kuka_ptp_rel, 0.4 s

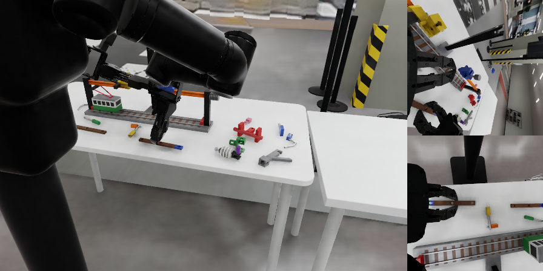R joints -45 -44 73 -109 -9 61 50, 406 -132 27, 3 26 -96, 99 -14 -1, 17. L joints -50 36 -71 -97 64 27 8, 559 -43 172, 56 -67 -49, -76 -65 1, 0. Camera -420 -484 559, 84 19 -50, 22 -98 1

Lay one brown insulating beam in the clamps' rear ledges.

R: PTP_REL {A1 -2.43, A2 -1.39, A3 -0.75, A4 -4.11, A5 -0.81, A6 3.55, A7 2.24}
R: GRIP(0.0)
